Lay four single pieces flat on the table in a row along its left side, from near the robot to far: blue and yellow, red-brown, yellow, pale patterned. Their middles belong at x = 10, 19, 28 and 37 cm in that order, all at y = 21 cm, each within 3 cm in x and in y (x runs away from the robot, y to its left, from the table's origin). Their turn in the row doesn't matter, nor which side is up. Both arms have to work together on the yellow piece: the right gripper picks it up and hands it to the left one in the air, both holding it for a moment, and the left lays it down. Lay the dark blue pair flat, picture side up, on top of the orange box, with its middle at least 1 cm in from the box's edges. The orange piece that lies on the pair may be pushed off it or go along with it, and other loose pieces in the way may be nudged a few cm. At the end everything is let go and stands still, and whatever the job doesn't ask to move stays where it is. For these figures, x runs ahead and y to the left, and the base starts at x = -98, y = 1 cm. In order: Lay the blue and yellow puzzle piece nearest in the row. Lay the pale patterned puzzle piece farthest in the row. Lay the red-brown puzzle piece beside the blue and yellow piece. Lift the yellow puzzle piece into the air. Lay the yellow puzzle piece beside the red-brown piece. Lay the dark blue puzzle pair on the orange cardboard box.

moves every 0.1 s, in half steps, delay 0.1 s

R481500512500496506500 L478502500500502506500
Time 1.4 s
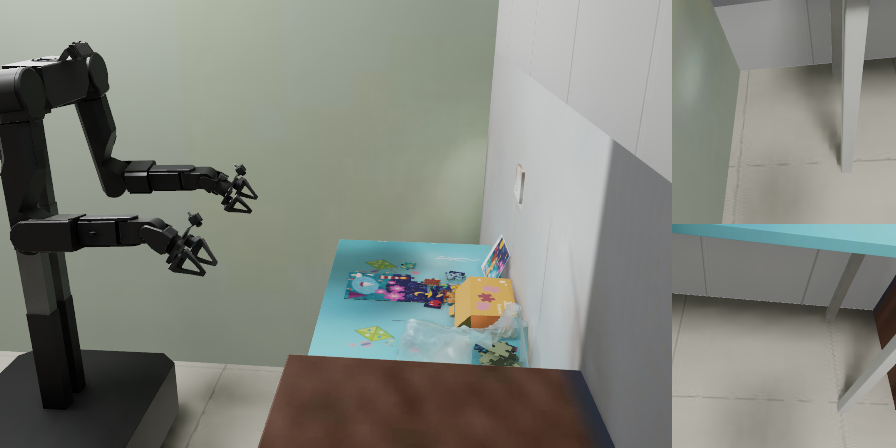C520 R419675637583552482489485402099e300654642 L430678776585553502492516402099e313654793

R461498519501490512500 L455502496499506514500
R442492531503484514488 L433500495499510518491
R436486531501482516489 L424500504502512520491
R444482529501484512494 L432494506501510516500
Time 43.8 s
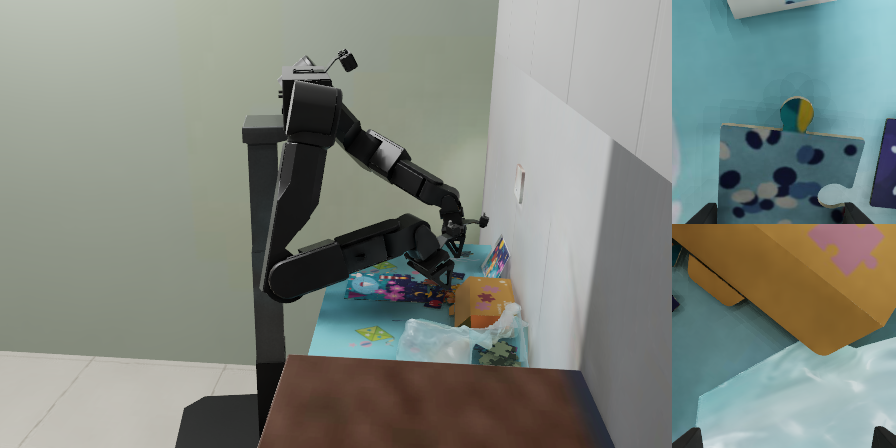C520 R564673611543587525549501413062e474648563 L594695712522597493475499403045e529617760

L532500581497502486500
L532500581497502486500
L532500579497502486500e480490522
L530498575497500488500e482494519
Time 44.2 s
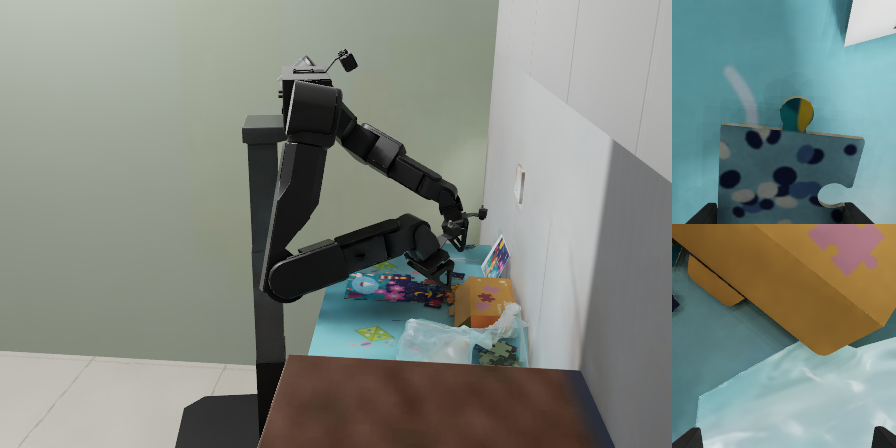C520 R564673611543587525549501413062e474648563 L600695725532594488468499405045e526614766

L518502552498496494500
L509516541500496496500
L512522529498502494500
L507524533498500496500
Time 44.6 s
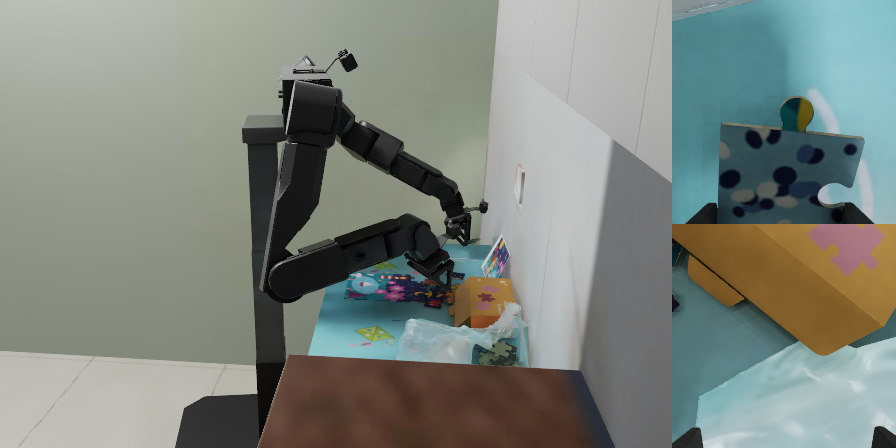C520 R564673611543587525549501413062e474648563 L604695732538592486466500406045e524613767

L502528524
L497530510
L496528502
L497526492
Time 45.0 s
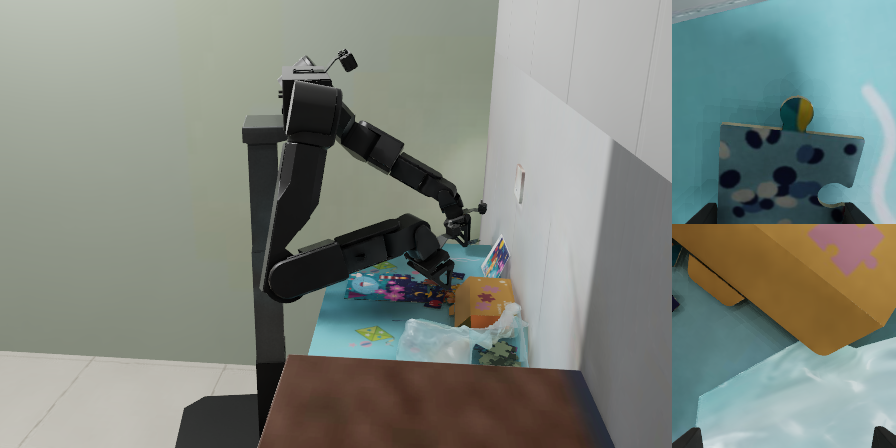C520 R564673611543587525549501413062e474648563 L605698738540591487467501405045e525613767

L497522486
L495526490
L493528493
L491528491
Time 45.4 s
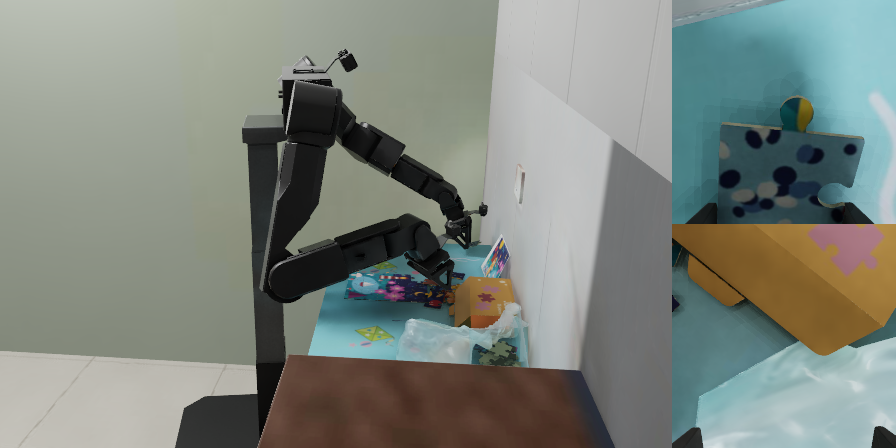C520 R564673611543587525549501413062e474648563 L606700737540591487467501405045e525614766

L489524489
L489522487
L489520489
L489520489
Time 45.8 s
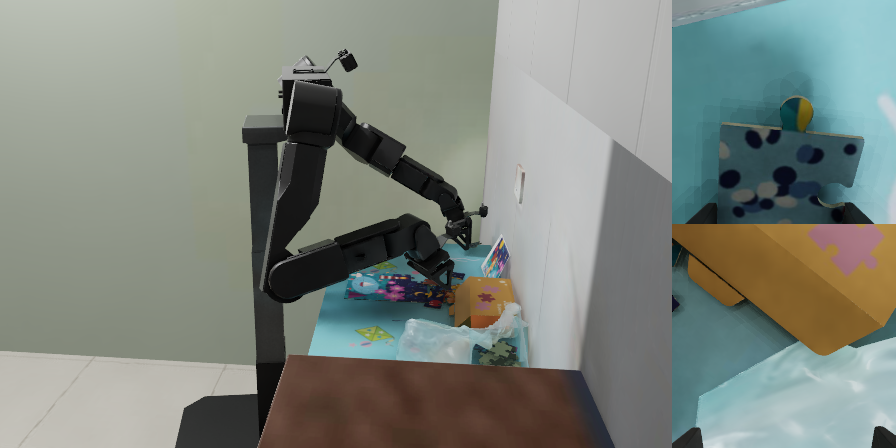C520 R564673611543587525549501413062e474648563 L606701738540591487468501405045e526614765

L489520487500500504516
L489520487500500504516
L489516489498500502510
L492510497
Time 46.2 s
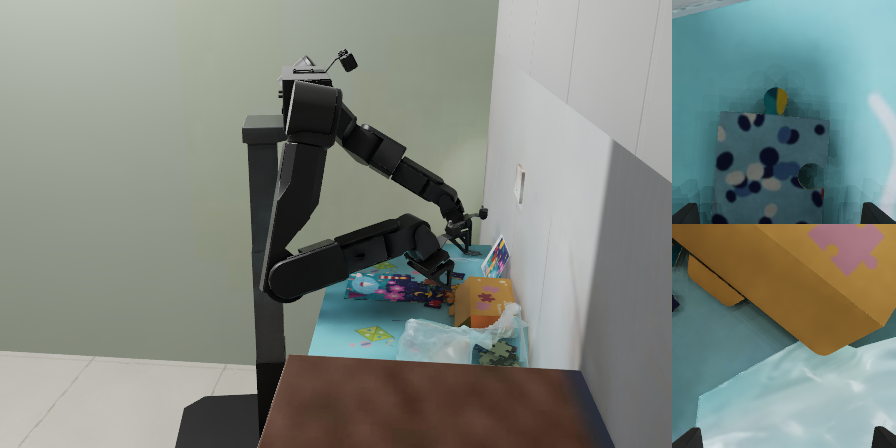C520 R564673611543587525549501413062e474648563 L605703735539591486467500406059e526615765

L496504504
hold
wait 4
L496488504502506502500
L492478503504514502500
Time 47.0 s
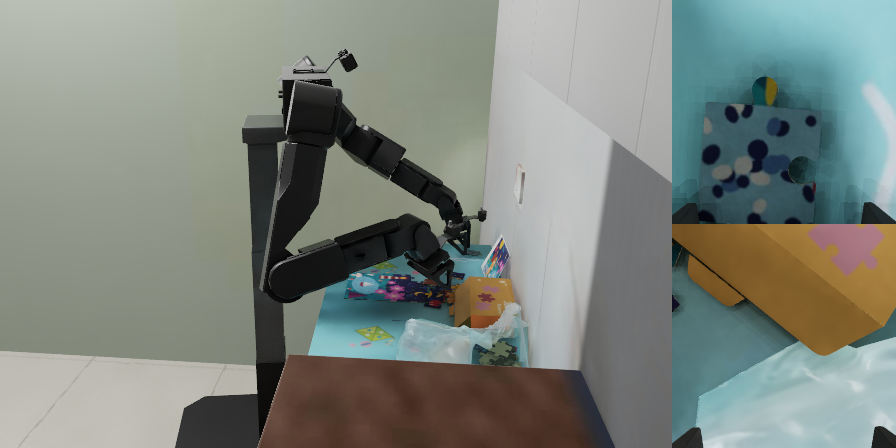C520 R564673611543587525549501413062e474648563 L604703735538591486467500406059e525615765

L488464503508524501500
L484454501510532501500
L488452477510536501500
L487460459510538501500
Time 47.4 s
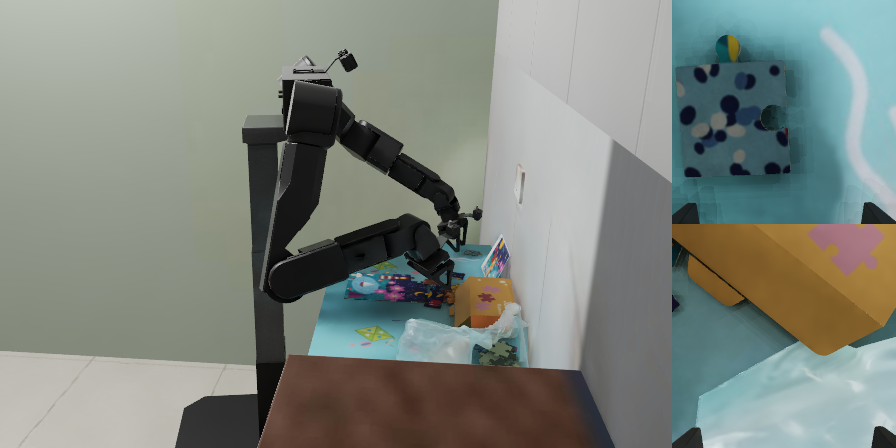C520 R564673611543587525549501413062e474648563 L598698734531594485446504416059e525611768

L479474438508540503500
L475480440508540503500
L477478442508538503500
L479476440510538503500
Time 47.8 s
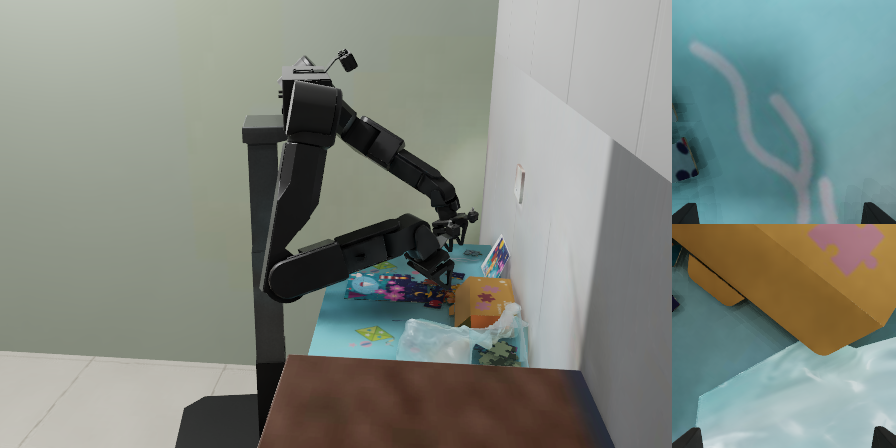C520 R564673611543587525549501413062e474648563 L593697725524596484428506430059e527609769

L481476436508540501500
L479478434508540501500
L478480428508540503500
L478478424506542502500e524504478
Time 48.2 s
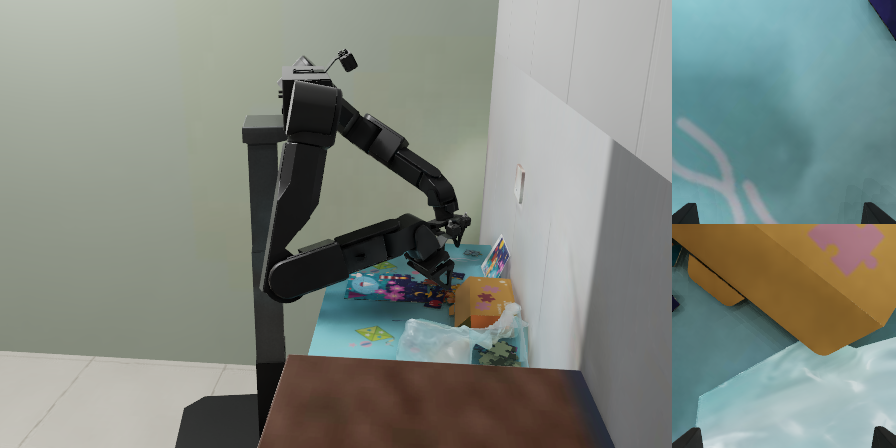C520 R564673611543587525549501413062e474648563 L586695715516598487413508452059e530608767

L480478428506542502500e524504476
L480478428504538502500
L483476432508538501500
L482478430508540501500
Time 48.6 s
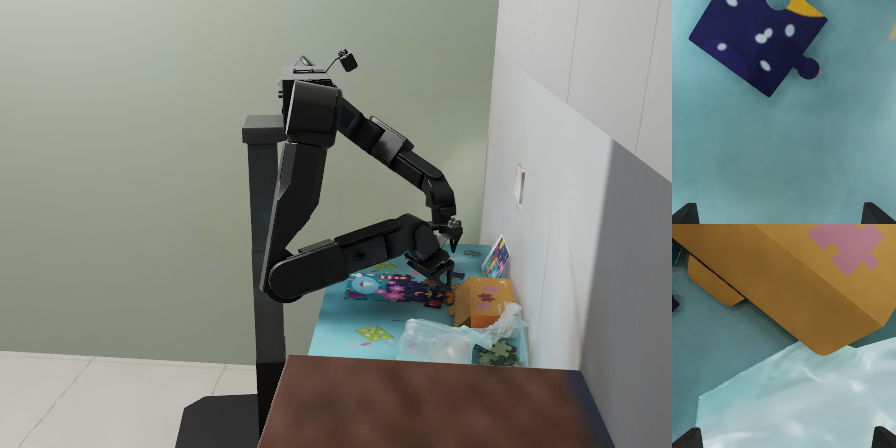C520 R564673611543587525549501413062e474648563 L580693703508599490402506480059e535608762

L478480428508540501500
L475480432508540503500
L477480434506540502500
L485480443506536500500
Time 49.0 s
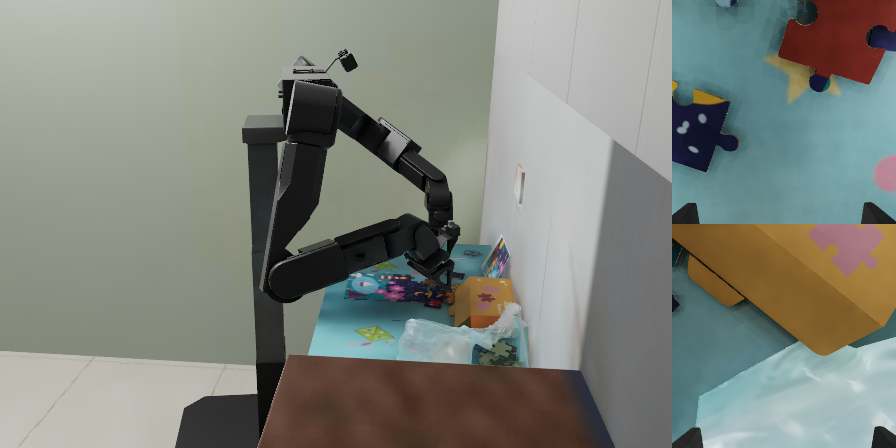C520 R564673611543587525549501413062e474648563 L574691693502600494400502503059e540608756

L489484457504526500500
L493490465504522500500
L492492471506522500500
L496492470506520498500
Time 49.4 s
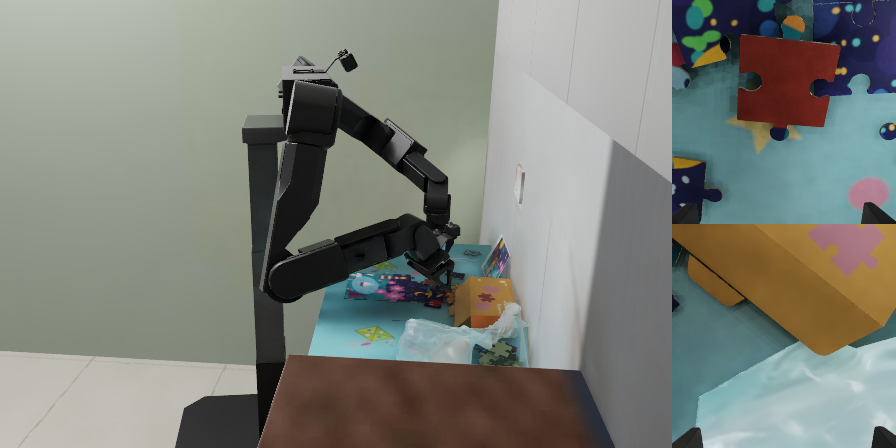C520 R564673611543587525549501413062e474648563 L570691686499600498402499519059e544608751

L502492476502514498500
L505498488500508498500
L506504495
L504508494
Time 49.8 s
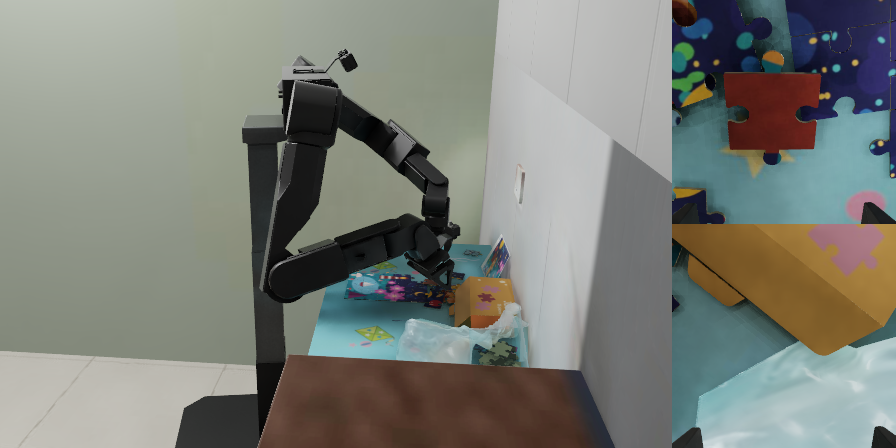C520 R564673611543587525549501413062e474648563 L569691684499600499403499525059e546608748

L503512492
L501512492502504498500
L498510494
L497508492
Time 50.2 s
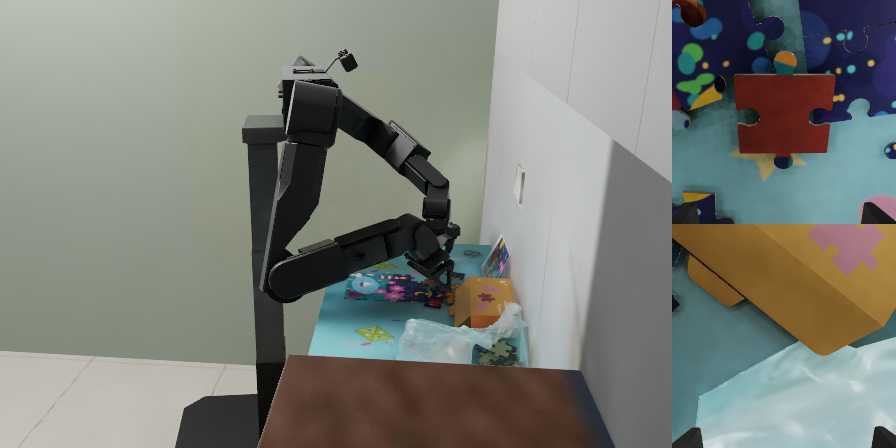C520 R564673611543587525549501413062e474648563 L571692683501600500403501526059e547609747

L496506494
L496504496
L494504496
L496504496
L496502496
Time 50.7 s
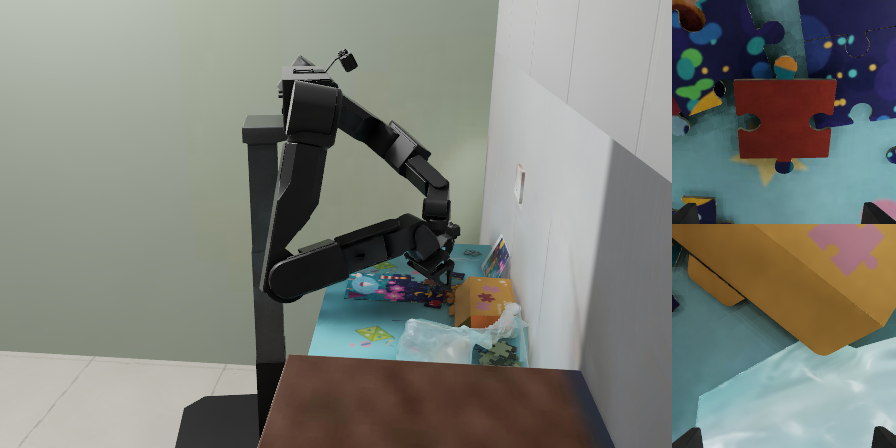C520 R564673611543587525549501413062e474648563 L570693683501600500404501526059e547609746

hold
hold
hold
L500516502
L500530502
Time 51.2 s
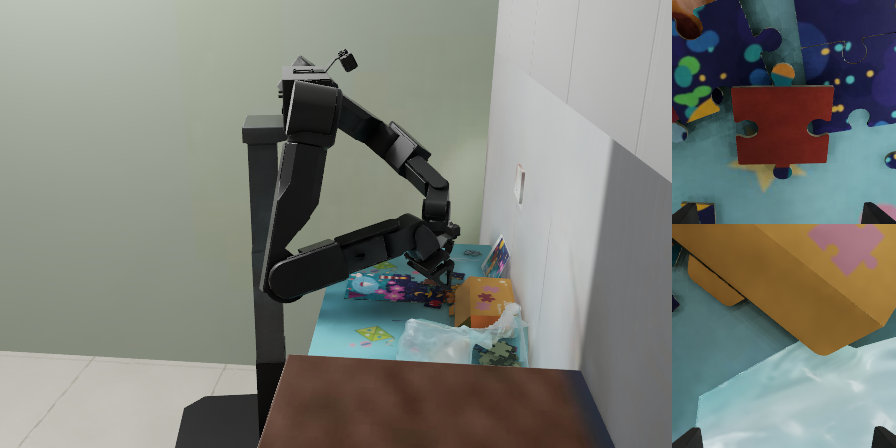C520 R564673611543587525549501413062e474648563 L571694682501600500404501527059e547610746

L496532504
L498526502
L502520502
L502518500
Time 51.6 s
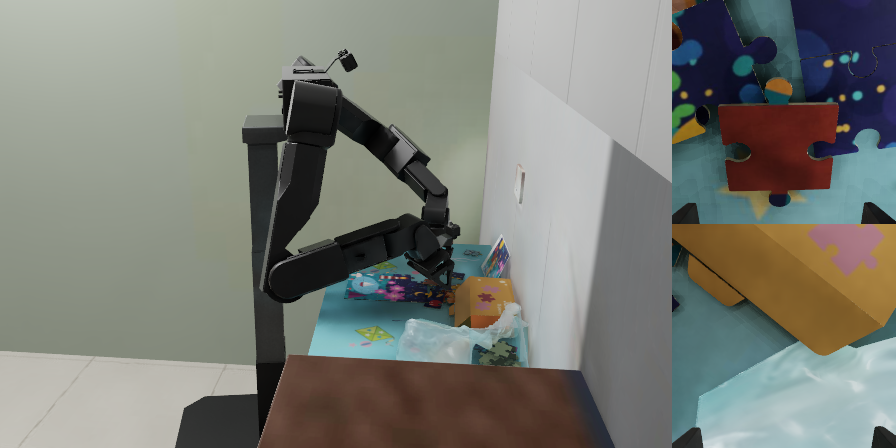C520 R564673611543587525549501413062e474648563 L570699683501600500404501527059e547612744

L498512500
L500512502
L502512502
L500516502
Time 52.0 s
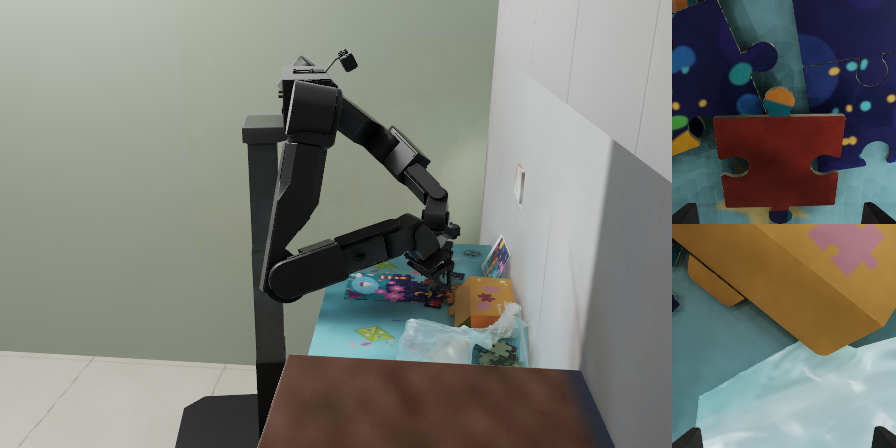C520 R564673611543587525549501413062e474648563 L570702683501600500404501527059e547613743

L498516500
L498510500
hold
hold
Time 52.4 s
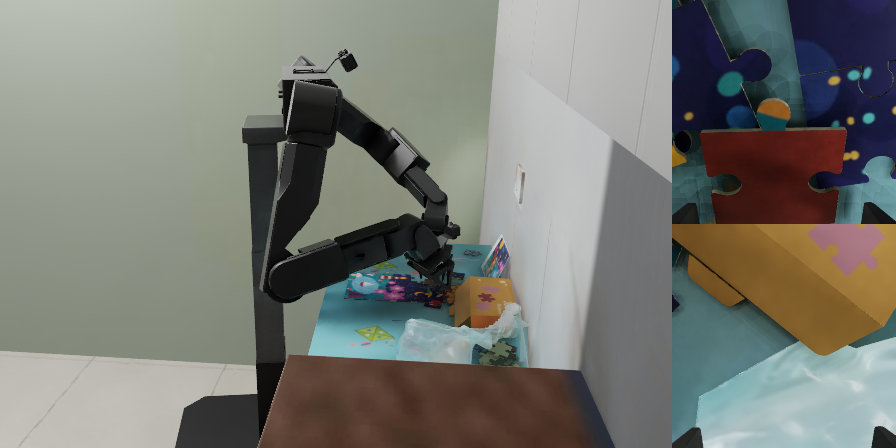C520 R564673611543587525549501413062e474648563 L570704683500600500404500527059e546614742

hold
L502504500
L500508500
L498510500
L496510500
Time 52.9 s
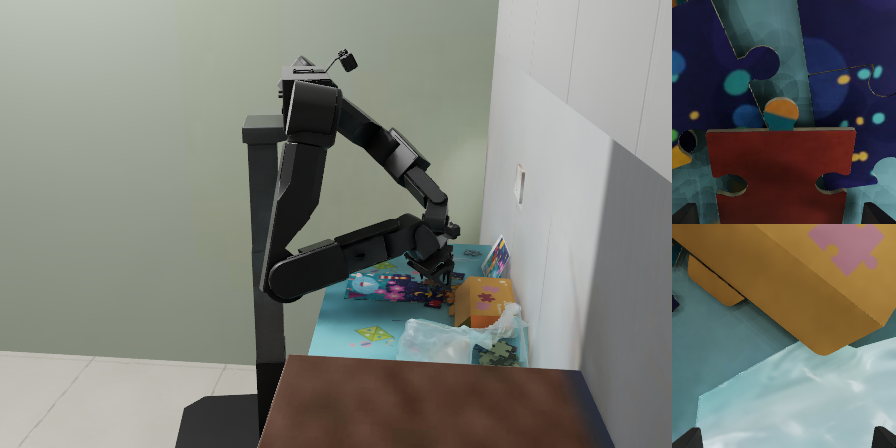C520 R564673611543587525549501413062e474648563 L570705683501600500404501527059e546614742

L498506498
L498504500
hold
hold
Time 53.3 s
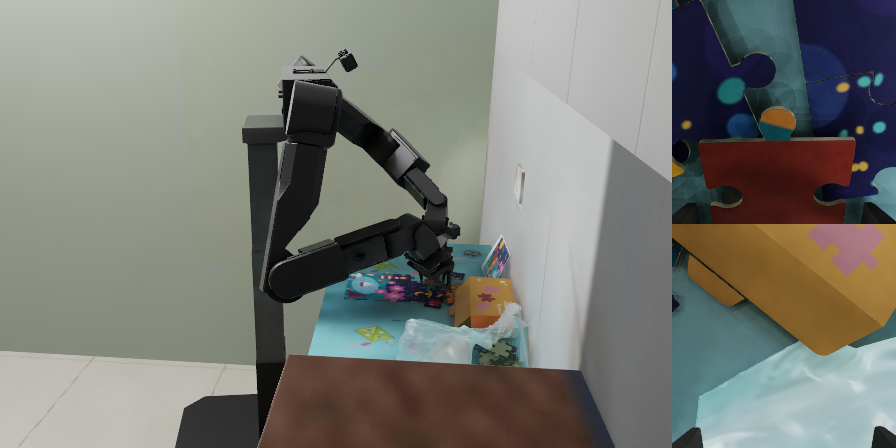C520 R564673611543587525549501413062e474648563 L570705683501600500404501527059e546614742

L498502500500500502495
L498502500500500502495
L500502500500500500495
L500502500500500500495
L500502500500500500495
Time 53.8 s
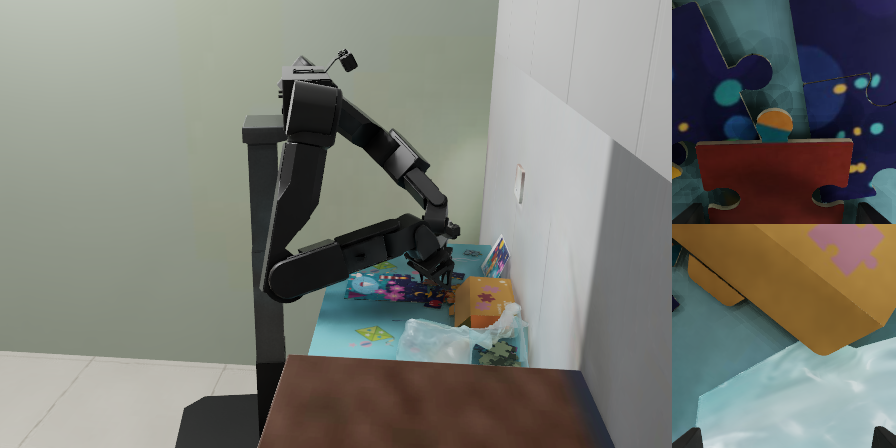C520 R564673611543587525549501413062e474648563 L570705683500600500404500527052e546614742

L500502502500500500495
L500502502500500500495
L500502502500500500495
L500502502500500500495
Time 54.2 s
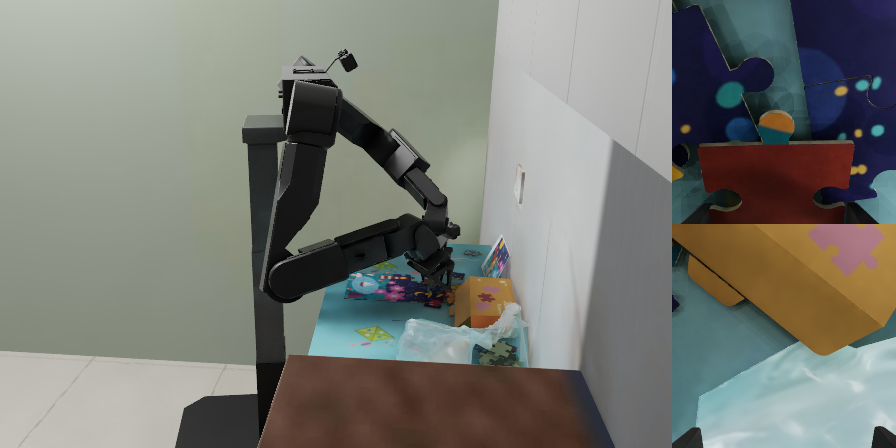C520 R564673611543587525549501413062e474648563 L570705683500600499404500527047e546614742

L500502502500500500495
L500502502502500500495
L500502502500500500495
L498502502500500500495
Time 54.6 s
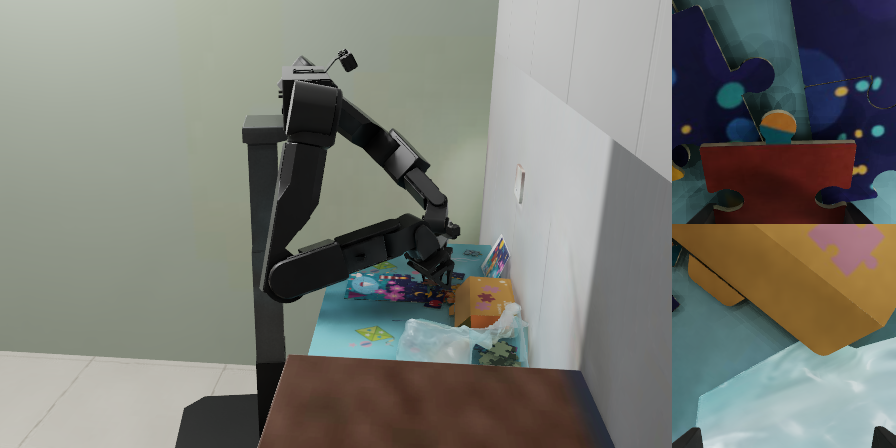C520 R564673611543587525549501413062e474648563 L570705683500600499404500527044e546614741

L500490502500500500507
L500476502
L500466500
L502456498
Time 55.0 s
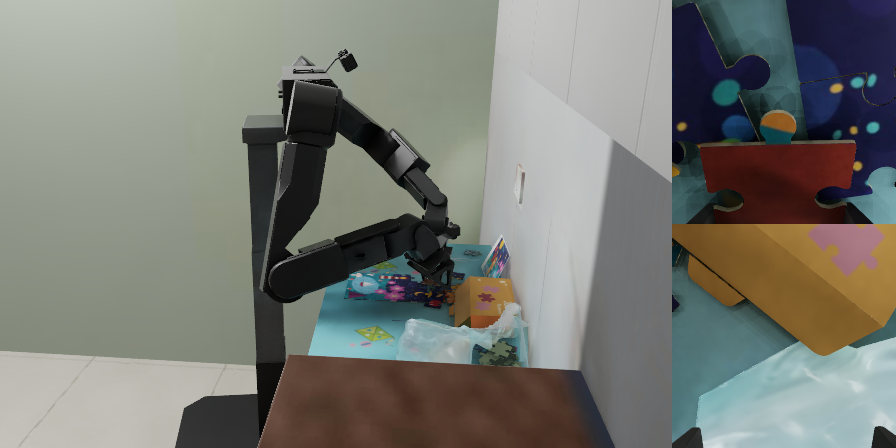C520 R564673611543587525549501413062e474648563 L568704682499600500404499528044e546614742

L508466505
L515474507
L518480503
L518480501
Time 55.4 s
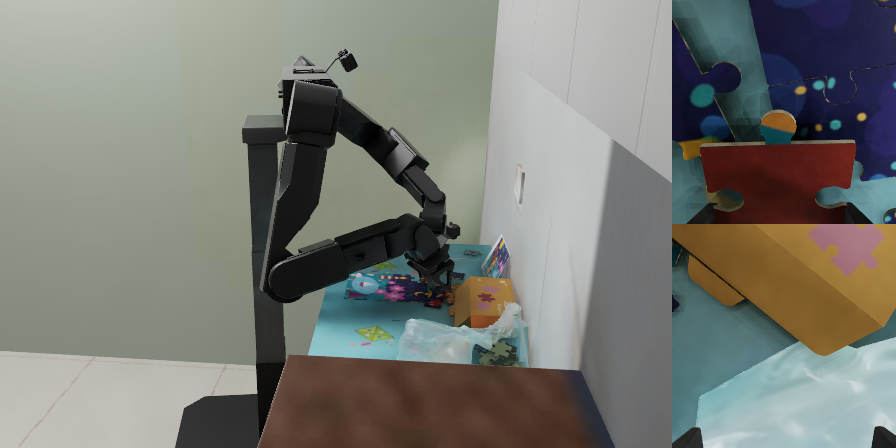C520 R564673611543587525549501413062e474648563 L567702682499600500404499528044e546613743

L514484501
L508490503
hold
hold
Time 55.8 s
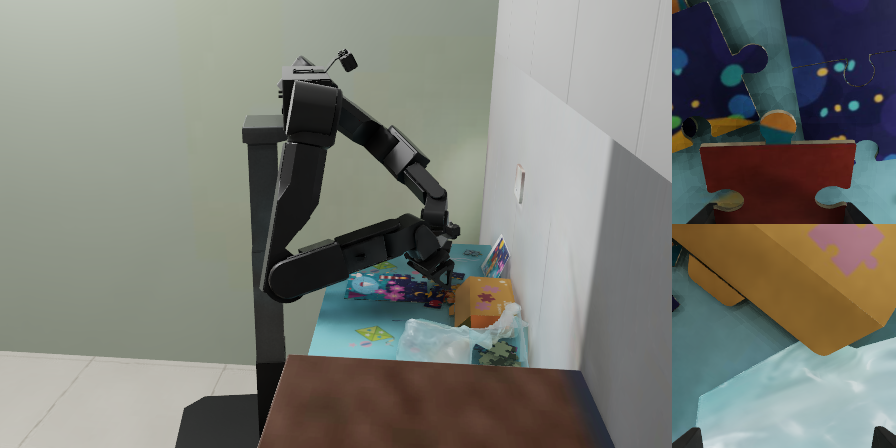C520 R564673611543587525549501413062e474648563 L569700683500600499404500528044e546612745

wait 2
L498494520500494500500
L497488542500488500500
R503502510498494502500 L496486570502484500500
R506502521496490502500 L492488576502482500500
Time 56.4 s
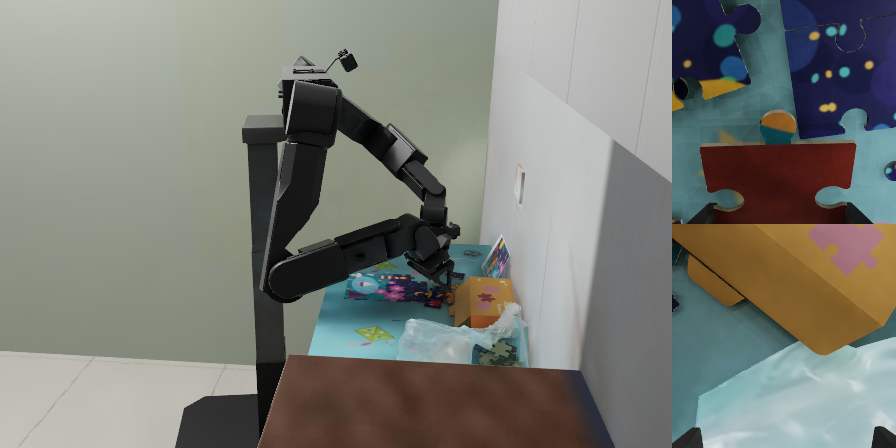C520 R563673611542587525550501413062e475648563 L569698690499600499402500521044e543610750

R514498529496488502500 L490488571500482500500
R517500534494484504500e555498488 L486494569500482500500
R519506540492482503500e563496485 L486500571500482500500
R519508538488480503500 L482504571500482502500
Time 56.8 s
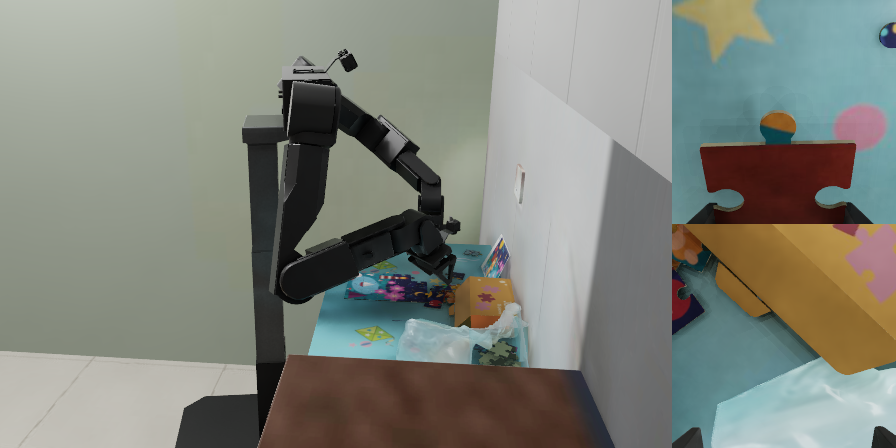C520 R565672618538589526559498419062e482649563 L569695705502600501400502508044e537606761

R514508527494486504500 L480508549500488504500
R514508529494486504500 L478510548500488504500
R513510537492482505500 L479510557498486502500e459502533
R520508548492478505500e576492500 L478510576500482502500e451498540
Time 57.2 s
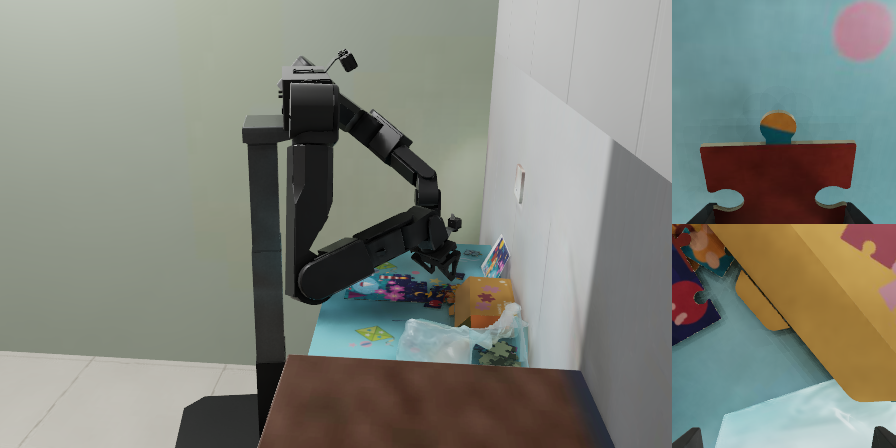C520 R567673623533591525568495427062e492648563 L568694715501600499400501498044e531603768

R517506535494486504500e565488493 L479514563502486504500
R516506531492484503500 L483512557502486504500
R514510531489482507500 L485512559502484502500
R518508548491478507500 L481514581504480502500
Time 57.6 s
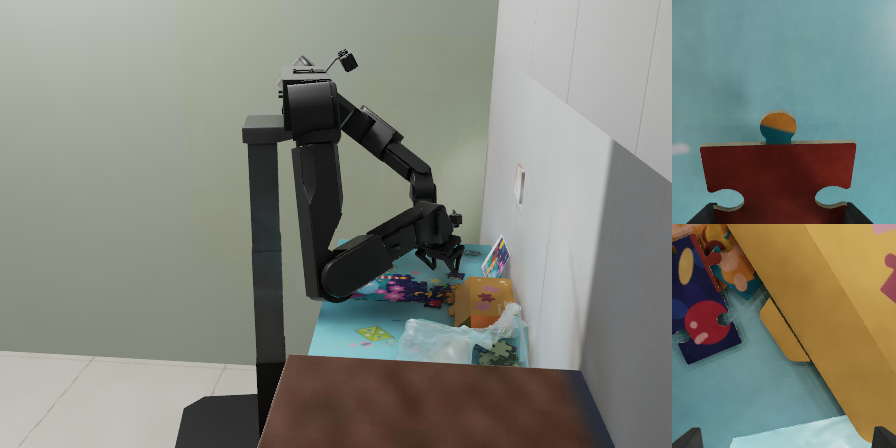C520 R570674631527594523577493436062e504647564 L566694727502600499401501489044e524601774

R517504538496486504500e562484503 L480516567504484504500
R516508549494482505500e578480508 L481522561502486504500
R520512554483470507500 L483528559500484502500
R523508538490480505500 L482526549504488502500
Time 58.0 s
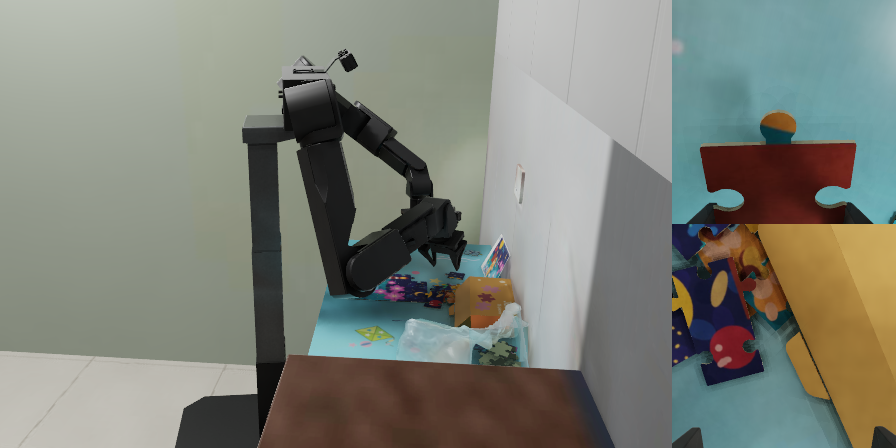C520 R574674641521596520586492450062e518644568 L565696739501600498402501478044e520599778

R520506550492480505500 L483536535506492504500
R515514559487472509500e590466532 L489548511
R520506552494482505500e585462519 L488544505
R531502539488480501500 L487538493
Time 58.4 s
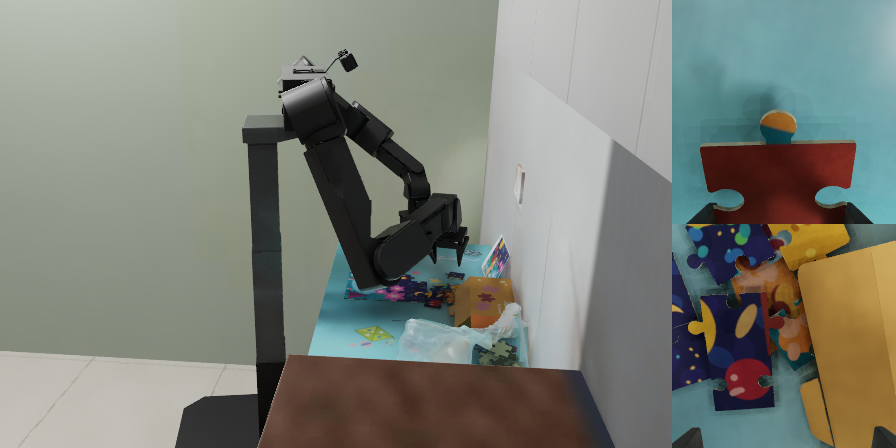C520 R577675651515597518593492464062e531641573 L564700744501600500403501475044e519600778

R518514552485474509500 L486534495
R516516548489482507500e571464540 L488530497
R524510554492480505500e579450543 L484524495
R529524541482470504500 L484520497
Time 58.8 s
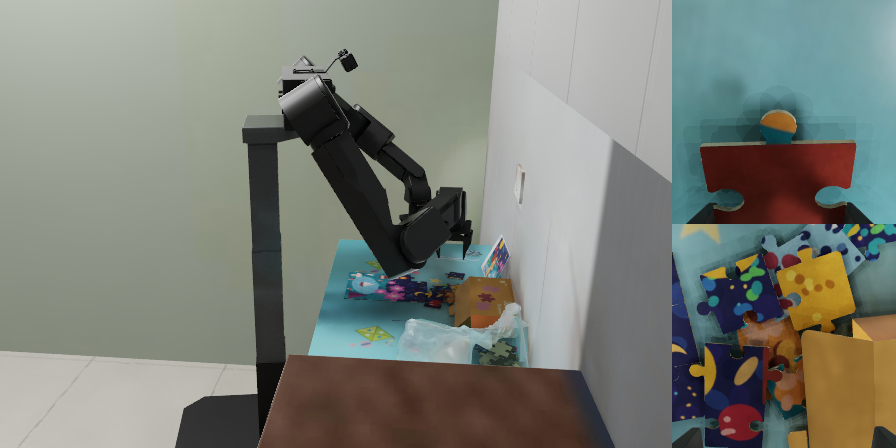C520 R579676660508599514598495480062e544634582 L565702743502600499403501474044e520601777

R537540541479472508500 L484520497
R528542553483470511500e569444582 L484520497
R527550532483474509500e562442569 L484520497502502504516
R535550509480478502500 L486516495500502502516
